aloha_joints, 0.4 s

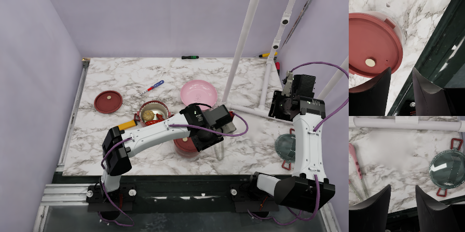R joints -15 68 74 -61 0 0, 259 -370 222, 54 -14 -83, -25 -97 1, 39. L joints -69 110 106 -68 -1 0, 151 -66 173, 14 -30 -94, -93 -38 -1, 33. Camera -169 51 972, 49 -2 -87, -1 -100 1
[-1.201, 1.915, 1.851, -1.182, -0.013, -0.001, 0.38, -0.265, 1.181, 1.283, -1.072, 0.001, -0.001, 0.46]

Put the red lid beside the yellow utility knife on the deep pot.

[-1.193, 1.915, 1.841, -1.174, -0.009, 0.002, 0.39, -0.265, 1.181, 1.283, -1.072, 0.001, -0.001, 0.44]
